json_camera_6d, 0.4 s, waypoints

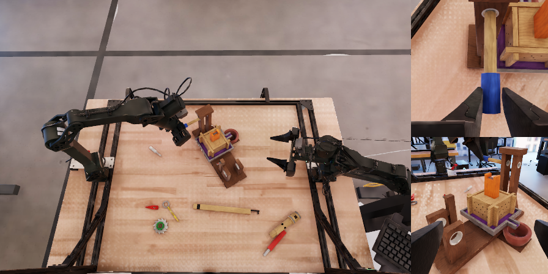R 248 44 929, -95 -13 30, 25 -88 41, 78. L -93 -40 978, 42 14 90, 51 78 -36, 16. Camera 1043, -1 -43 -90
{"right": {"position": [0.248, 0.044, 0.929], "rotation": [-0.208, -0.463, -0.862, 0.250, -0.877, 0.411], "gripper": 0.078}, "left": {"position": [-0.093, -0.040, 0.978], "rotation": [0.750, -0.611, -0.254, 0.513, 0.779, -0.360], "gripper": 0.016}}

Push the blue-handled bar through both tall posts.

{"right": {"position": [0.248, 0.044, 0.930], "rotation": [-0.208, -0.465, -0.861, 0.248, -0.876, 0.413], "gripper": 0.079}, "left": {"position": [-0.085, -0.046, 0.980], "rotation": [0.751, -0.606, -0.261, 0.504, 0.783, -0.365], "gripper": 0.000}}
